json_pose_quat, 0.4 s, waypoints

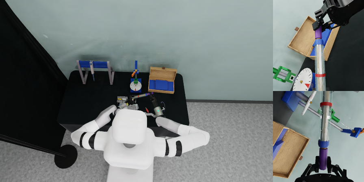R 483 -129 170, 92 38 5, -23 45 86, 18. L 474 18 97, 78 -53 -35, -59 -41 -70, 24. Camera -157 -39 1333, 49 3 -87, 8 -100 1
{"right": {"position": [0.483, -0.129, 0.170], "rotation": [0.548, 0.219, 0.653, 0.475], "gripper": 0.018}, "left": {"position": [0.474, 0.018, 0.097], "rotation": [0.069, -0.618, 0.540, -0.567], "gripper": 0.024}}

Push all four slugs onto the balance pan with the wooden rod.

{"right": {"position": [0.487, -0.184, 0.195], "rotation": [0.530, 0.254, 0.625, 0.514], "gripper": 0.004}, "left": {"position": [0.473, 0.040, 0.115], "rotation": [0.104, -0.615, 0.574, -0.530], "gripper": 0.005}}
